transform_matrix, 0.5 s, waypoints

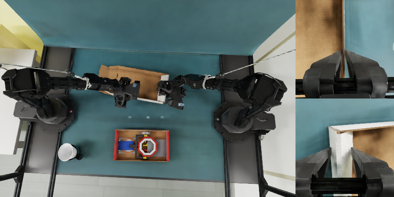R 119 -97 35, -14 43 -89, 13 90 41, 32. L 99 76 39, -3 -42 -91, -99 12 -3, 2. Camera -151 -23 1026, 24 1 -97, 5 -100 0
right matrix: -0.982 0.134 -0.137 0.119 0.063 0.901 0.430 -0.097 0.181 0.413 -0.892 0.035; gripper: 0.032
left matrix: -0.119 -0.993 -0.028 0.099 -0.899 0.120 -0.421 0.076 0.421 -0.025 -0.907 0.039; gripper: 0.002

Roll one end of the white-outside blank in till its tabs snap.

right matrix: -0.980 0.129 -0.149 0.118 0.075 0.945 0.319 -0.093 0.182 0.302 -0.936 0.030; gripper: 0.023
left matrix: -0.113 -0.993 -0.044 0.096 -0.920 0.121 -0.373 0.088 0.376 -0.002 -0.927 0.022; gripper: 0.013
